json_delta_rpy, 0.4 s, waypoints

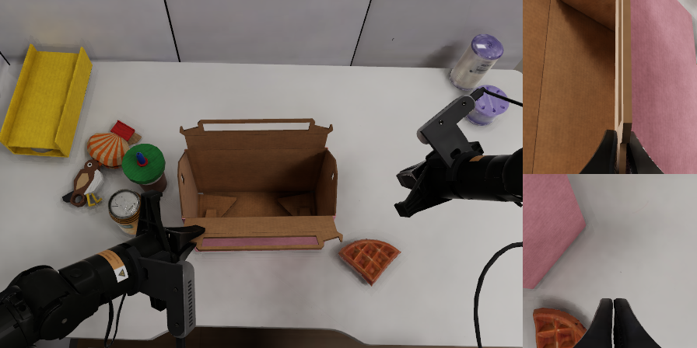R 295 -227 208, 37 38 -85, 65 -76 -6, 0. L 196 95 227, 53 -60 -60, -76 -2 -65, 2. Camera 10 5 863, 40 -1 -91, 0 -100 1

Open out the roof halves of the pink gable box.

{"right": {"position": {"x": 3.0, "y": 15.5, "z": 15.6}, "rotation": {"roll": -6.3, "pitch": -4.9, "yaw": -15.9}}, "left": {"grip": 0.00}}
